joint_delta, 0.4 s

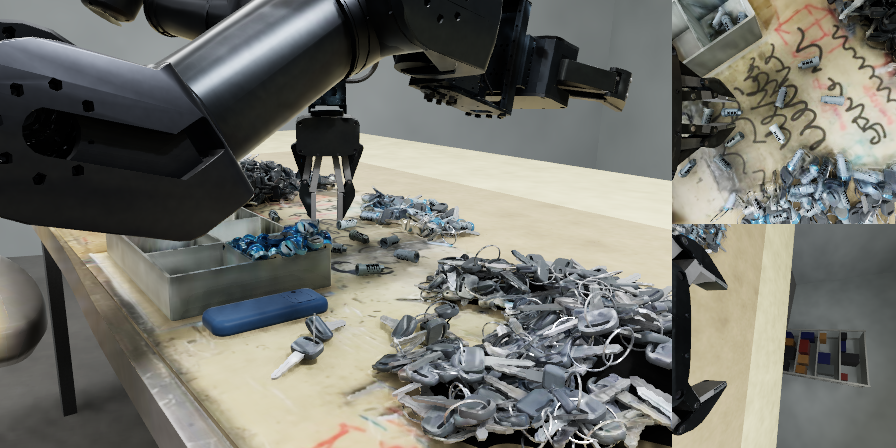R joints -1 -10 0 -118 -7 43 4, 566 -239 194, 95 11 -28, 12 -99 3, 107. L joints -62 20 -92 -92 162 -43 75, 426 17 46, -1 0 -100, 86 -51 0, 29. Camera 6 -637 226, 54 81 -25, 83 -55 1

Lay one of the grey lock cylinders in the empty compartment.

L524488497542500515470499
